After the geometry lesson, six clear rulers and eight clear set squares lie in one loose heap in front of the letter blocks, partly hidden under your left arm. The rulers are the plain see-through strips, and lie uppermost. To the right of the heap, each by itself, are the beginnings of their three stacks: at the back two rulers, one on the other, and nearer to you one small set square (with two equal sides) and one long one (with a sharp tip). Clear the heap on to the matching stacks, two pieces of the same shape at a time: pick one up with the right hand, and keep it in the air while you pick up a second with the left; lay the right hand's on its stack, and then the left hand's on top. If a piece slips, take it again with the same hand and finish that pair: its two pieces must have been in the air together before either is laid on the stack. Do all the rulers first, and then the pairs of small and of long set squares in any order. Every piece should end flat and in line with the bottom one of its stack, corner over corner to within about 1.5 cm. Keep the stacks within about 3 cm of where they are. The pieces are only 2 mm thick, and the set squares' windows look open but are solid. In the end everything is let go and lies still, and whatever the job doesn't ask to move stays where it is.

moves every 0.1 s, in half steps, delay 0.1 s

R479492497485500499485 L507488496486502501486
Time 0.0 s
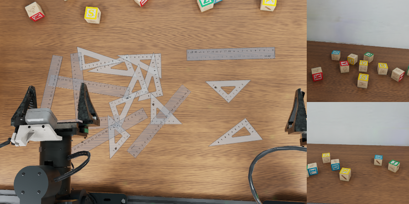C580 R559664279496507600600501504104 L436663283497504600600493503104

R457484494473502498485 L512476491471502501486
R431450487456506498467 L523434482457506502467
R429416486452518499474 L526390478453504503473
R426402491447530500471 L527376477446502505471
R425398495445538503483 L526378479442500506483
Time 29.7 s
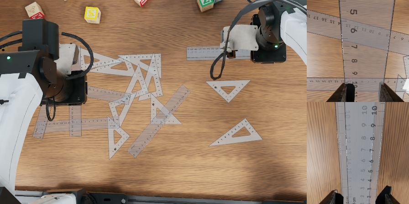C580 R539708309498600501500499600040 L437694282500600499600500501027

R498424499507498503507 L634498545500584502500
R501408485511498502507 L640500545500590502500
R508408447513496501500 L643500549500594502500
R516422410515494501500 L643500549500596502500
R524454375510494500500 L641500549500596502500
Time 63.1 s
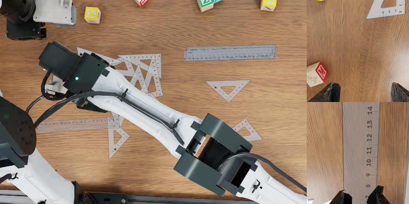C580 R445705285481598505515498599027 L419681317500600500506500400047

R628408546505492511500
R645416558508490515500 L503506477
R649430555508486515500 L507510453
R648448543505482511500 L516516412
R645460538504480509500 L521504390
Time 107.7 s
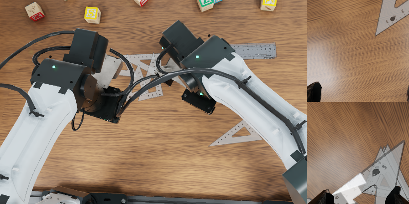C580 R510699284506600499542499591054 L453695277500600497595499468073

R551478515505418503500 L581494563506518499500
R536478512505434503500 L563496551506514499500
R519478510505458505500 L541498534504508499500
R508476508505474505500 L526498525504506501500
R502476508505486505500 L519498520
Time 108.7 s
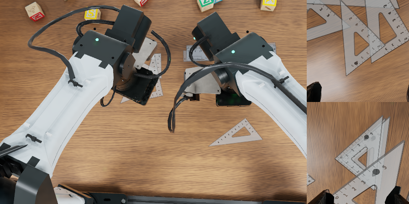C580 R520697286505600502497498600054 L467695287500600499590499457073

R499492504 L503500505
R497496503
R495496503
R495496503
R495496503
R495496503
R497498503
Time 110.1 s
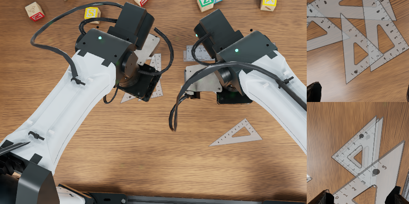C580 R520696287503600503497497600054 L468696291502600503590500457073

L491584469485500499500
L490574467485500499500
L493564469487500497500
L491550469489500496500
L491542469487500499500
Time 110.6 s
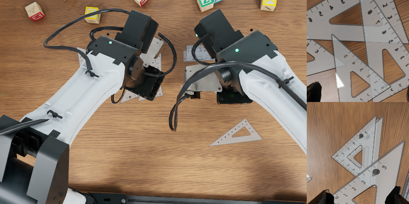C580 R520696287503600503497497600054 L469708292502600504590500457073

L489530470487500499500
L492522473489500498500
L492516473491500498495
L490516474491500498495
L489516472489500498495
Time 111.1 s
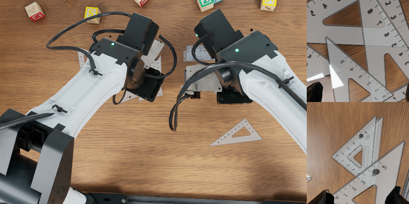C580 R520696287503600503497497600054 L469710291502600503590499457070

L490516474489500498495
L493510479493500497495
L495506487496502499495
L498502492498502499495
L500498500500500498495
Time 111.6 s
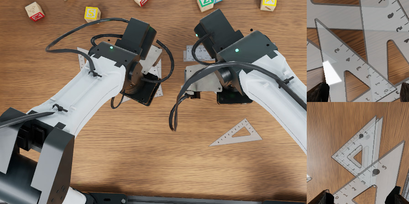C580 R520696287503600503497497600054 L468712288503600499590497457061

L500498500500500500495
L500498500500500500495
L500498500500500500495
L500498500500500500495
L500498500500500500495
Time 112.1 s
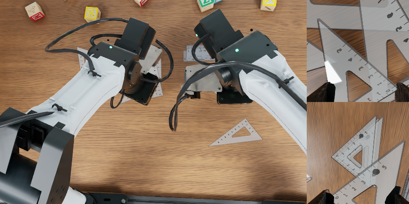C580 R520696287503600503497497600054 L468712288503600498590496457054

L500498502502500500495
L500498502502500500495
L500498500500500500507
hold
hold
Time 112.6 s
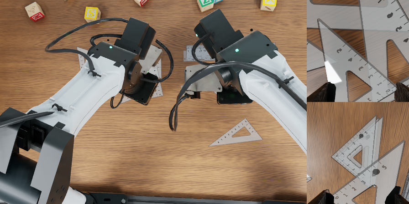C580 R520696287503600503497497600054 L468712288503600498590496457053

hold
L500492502
L502486500
L502472501
L503460503
L505436511506500499500
L510416524509500496500
L513406530513500495500
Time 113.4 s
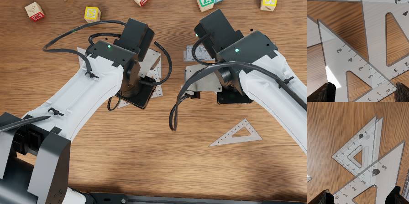C580 R520696287503600503497497600054 L466707284501600493590496457053

L513408530513500495500
L512438524511500495500
L511466522511500495500
R496520499500502500500 L508482517508500498500
R494542499500504500500 L508482515508500498500
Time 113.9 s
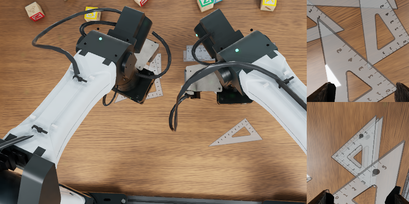C580 R520696287503600503497497600054 L467698286502600496590496457053

R495560495 L508482515508500498500
R502574483493506496500 L508482515508500498500
R507566476490506494500 L508484515508500498500
R507554478492504494500 L508484515508500498500
R506536482495504495500 L505486513506500499500
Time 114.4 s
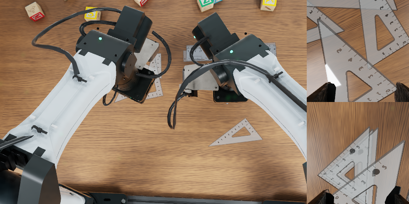C580 R519704289502600505498495600054 L467698287502600496590496457053

R506528482495504495500 L502490508
R506522482495502497500 L501496504
R506522482495502497500
R508522480495502495500
R508520480495502495500
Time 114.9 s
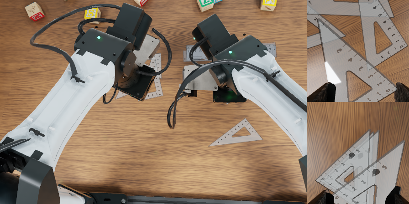C580 R519706289502600505499496600054 L468696288503600499590496457053

R505516485495502497514
R500508492498500499513
R499496496500500498507
R498486499
R498466500
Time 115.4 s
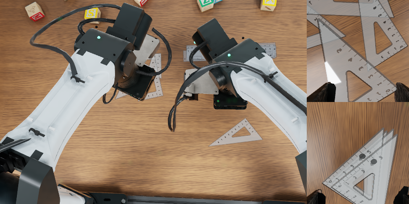C580 R520707287504600502500498600066 L468696288503600499590496457053

R499446502
R508420508505506503508
R519398512512512507508
R556386501514530509500 L524500498500514500500
R589384493515548511500 L549500497500528500500
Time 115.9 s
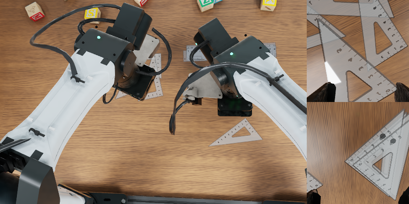C580 R523700282507600497503503600073 L468696288503600499590496457053

R617402483512556509500 L587502494499552502500
R630426465506556509500 L608512487496572507500
R633446454502552508500 L626522485494586510500
R633454452502550508500 L628526484496592511500
R615464456504542507500 L631524488498594511500
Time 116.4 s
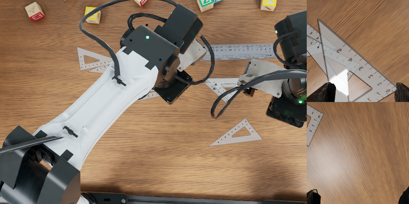C580 R549684277503600500540499592073 L490693288504600500568497426053

R598472463504534507500 L629524488499596513500
R571482469504522507500 L613526490500588510500
R552486475503516505500 L597528492500578510500
R525488482503506505500 L567528495498562511500
R509488488 L549528497498548511500
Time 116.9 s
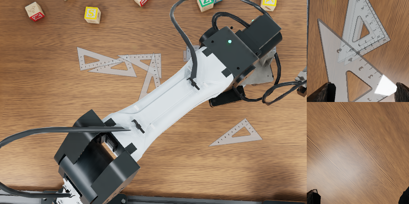C580 R568681272501600501562499578073 L516693286502600501519501402053

R500490490 L524530496498532509500
R500490490 L507530496498520509500
R500490490 L499532494496512509500
R500490492 L497532495496508509500
R499490496 L499532494496506507500
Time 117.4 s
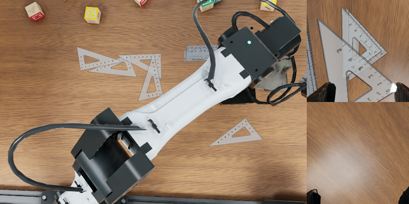C580 R568680271500600501562499578073 L521693287501600502505502400053

R499496496 L497532495494506508500
R500498498 L497528495496506507500
L499516496497504505500
L499504496
hold
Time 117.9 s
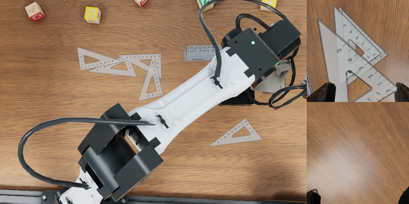C580 R568679270499600502562499579073 L520697286498600500502500400053

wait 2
L500520500
L502540500
L499558496498502500500
L489572490
L487568487495502505500
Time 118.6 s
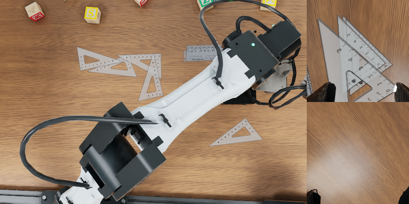C580 R568679270499600502562499579073 L522700287500600502501502400053

L487554489495500505500
L488536491
L488526491
L488522491
L489520490
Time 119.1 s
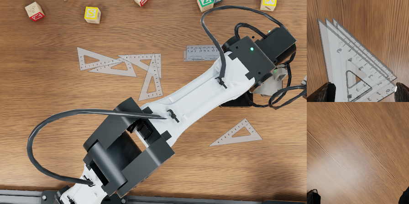C580 R568679270499600502562499579073 L521706286499600501501501400053

L490518492
L490518492
L492514494499500502514
L495508495499500502513
L498496499500500500507
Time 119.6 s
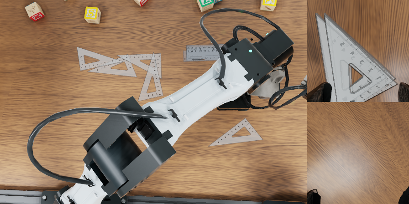C580 R568679270499600502562499579073 L520708285498600500501500400066

L498486500
L498466499
L500448500
L488430509501490498500
L481416523506480492500
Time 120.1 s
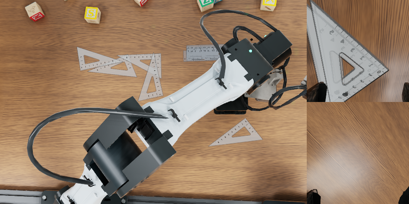C580 R568679270499600502562499579073 L518708284494600497501497400066

L466418531510450489500
L455420535512422489500
L434430534510402491509
L422446529507392494509
R475504506500508500500 L412456527505388495505
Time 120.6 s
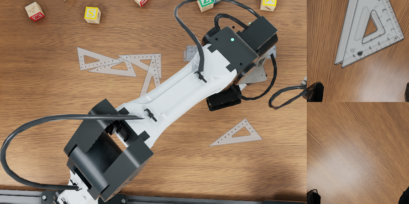C580 R568679270499600502562499579073 L508700287495600497540500408074

R449506510500518500500 L408458528507388494500
R410512517498536500500 L403458531506388492500
R384518521498552500500 L401460534508388492500
R367524529498566500500 L397464534508388492500
R360526533500576500500 L394468531508388492500
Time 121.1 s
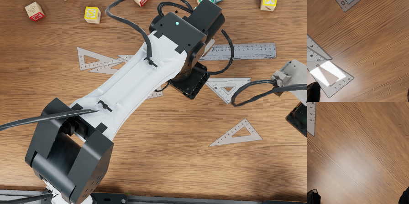C580 R553681271499600500569501573073 L489698291494600495586502448075

R355520540502582500500 L394470531508390492500
R351512547506586501500 L392470532508390492500
R347512550507586503500 L390472532510390491500
R347514548507584503500 L390472532511390493500
R345514547506584501500 L392474530509392494500
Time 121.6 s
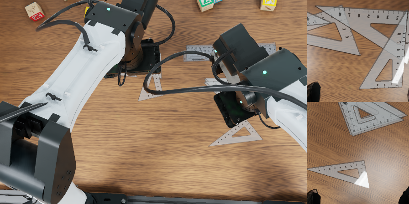C580 R523687276500600498591501541073 L465698297497600494599504515075

R342516545506582501500 L394474531511392493500
R342516545507582503500 L396476531511392495500
R343518541506580501500 L398474528511392495500
R362518534506572501500 L414474526509404496500
R380518530506564501500 L428474527512414497500
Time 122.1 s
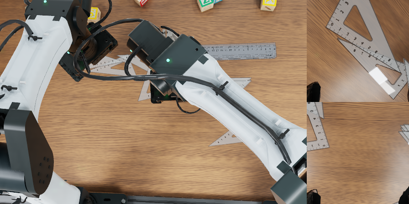C580 R488691284499600500600501495073 L441698302499600494563505578075

R411514525504552499500 L451474526512434497500
R429510523506542499500 L463474527512446497500
R455508517506528499500 L478474528512464497500
R472508511506516501500 L488474527512478497500
R483506508506508499500 L493476524510486498500
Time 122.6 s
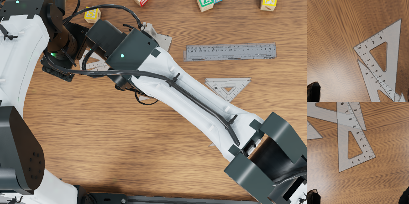C580 R477693286499600500596501473073 L434698303500600495538505592075

R485506508506504499500 L493478522510490498500
R485506508506504499500 L493478522509492496500
R485506508 L492478520509492496500
R489508507 L495482515508494498500
R493506504 L498488509
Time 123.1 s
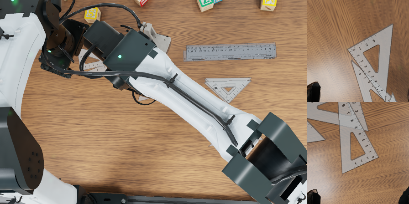C580 R476693287500600501596501471073 L434696305501600498534502594075

R497504503 L499490506
R497500503 L501492504
L500494502
L500496500
L500496500
L500496500
L500496500
L500496500
L500496500
L500496500
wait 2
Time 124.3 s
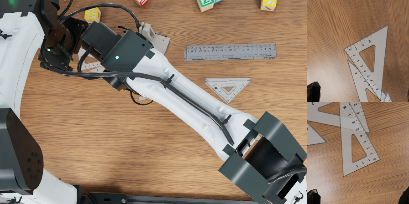C580 R475694287501600502595500470073 L434695306501600499533500594075

hold
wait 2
R500526498
R500552498
R510574489495498495500
R521584483492498492500
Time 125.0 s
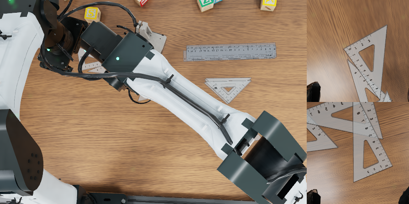C580 R473696289497600506595505470073 L434695306501600500533500594075

R521578483492498492500
R519566485494498493500
R519550485494498493500
R519540485494498493500
R519528485494498493500
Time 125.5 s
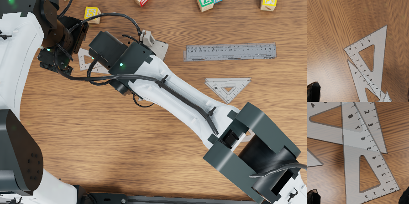C580 R473708288498600505595503470073 L434695306501600500533500594075

R518522488495498495500
R518518488495498495500
R518516488495498495500
R518516488495498495495
R518516488495498495495
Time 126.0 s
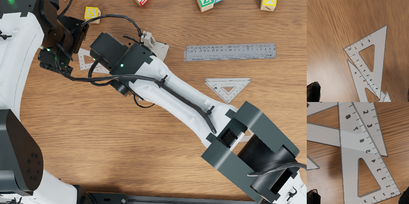C580 R474710288498600504595503470073 L434695306501600500533500594075

R512510491495498495495
R507504496498500499495
R503502497498500499495
R503502497498500499495
R504500499498500499495
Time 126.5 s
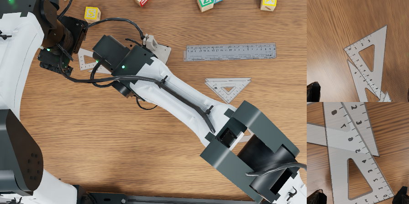C580 R475711287500600503596501471064 L434695306501600500533500594075

R502500500500500500495
R500500500500500500495
R502500500500502500495
R502500500500502500495
R500500500500500500495
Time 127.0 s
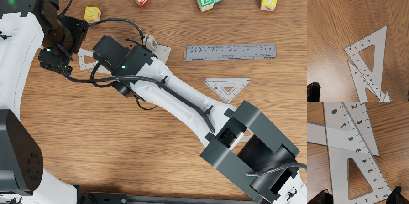C580 R475711287500600503596501471055 L434695306501600500533500594075

R502500500500500500495
R500500500500500500495
R502500500500500500495
R500498500500500500495
R500498500500500500495
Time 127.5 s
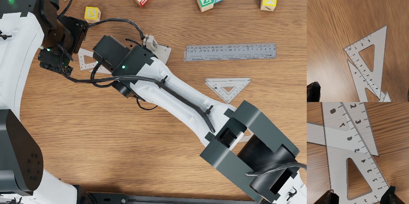C580 R475711287500600503596501471046 L434695306501600500533500594075

R498498500500500500495
R499498502500500500495
R499498502500500500495
R499498502500500500495
R498498500500500500495
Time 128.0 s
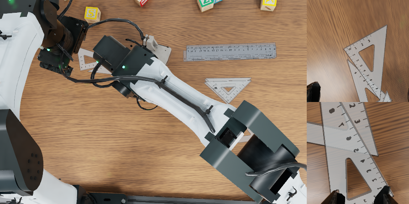C580 R475711287500600502596500471036 L434695306501600500533500594075

R497498503500500502495
R497498503500500502495
R497498503500500502495
R497498503502500501495
R497498503502500501495
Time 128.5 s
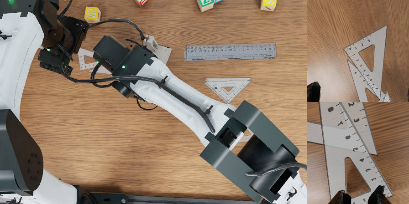C580 R475711286500600502596500471028 L434695306501600500533500594075

R498498500500500500495
R500498502500500500495
R499498502502500500495
R497498503502500501495
R499498502502500500495
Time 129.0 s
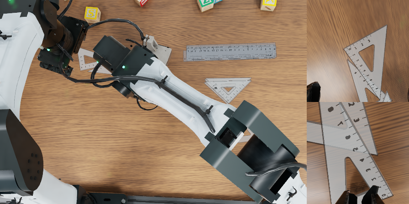C580 R475711286500600502596500471019 L434695306501600500533500594075

R500498502500500500495
R500498502500500500495
R499498502502500500495
R499498502502500500495
R500500502500500500495
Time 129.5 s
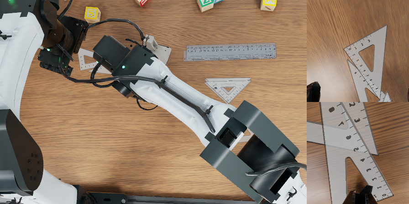C580 R475711287500600502596501471009 L434695306501600500533500594075

R500500502500500500495
hold
hold
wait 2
R499494502
R495488503
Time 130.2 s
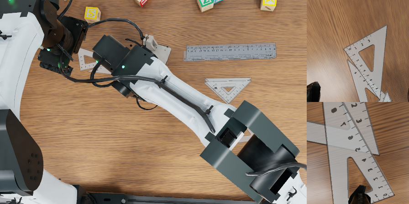C580 R475711287500600502596501471000 L434695306501600500533500594075

R497476503
R498468500
R500452498
R500434498
R509428496503490503500
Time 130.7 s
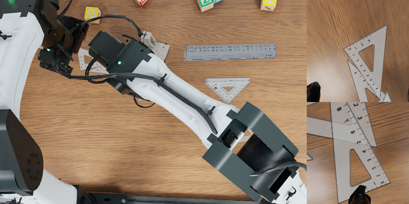C580 R475706287502600501596499471000 L434695306501600500533500594075

R523428493505478505500
R541434484503448505500
R558442476503422503500
R575460470502404500500
R584476466500396498500
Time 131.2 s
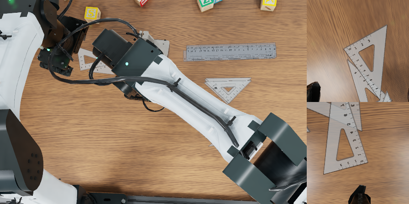C580 R481697284502600501600498496000 L434695306501600500533500594075

R590484462500392500500
R594486462500388500500
R599486458500386500500
R603490457502386500500
R604494455502384500500
